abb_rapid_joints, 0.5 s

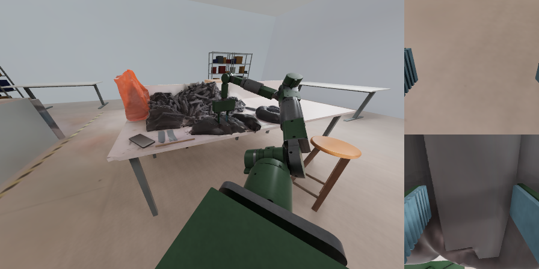R joints 61 23 -53 -66 104 104 25, 428 -769 61, -3 -3 -100, -57 -82 4, 59. L joints -84 -88 101 -98 13 44 -17, 642 403 -418, 75 2 -67, 2 -100 -1, 86. Torso joints 388. Base. Head -55 30. Camera 111 -42 391, 49 -71 -50, -82 -57 0
T_ROB_R: MoveAbsJ [60.8,23.1,-52.9,-66.4,104.4,104.1,25.4], vmax, fine, tool0;
T_ROB_R: g_MoveTo 59.0;
T_ROB_L: MoveAbsJ [-83.7,-88.3,100.8,-97.6,13.0,44.4,-17.0], vmax, fine, tool0;
T_ROB_L: g_MoveTo 86.0;
Set_torso [388.1];
Set_base [0.0,0.0,0.0];
Set_head [-54.8,30.0];

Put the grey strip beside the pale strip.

T_ROB_R: MoveAbsJ [60.1,23.2,-52.8,-67.1,104.6,103.3,26.0], vmax, fine, tool0;
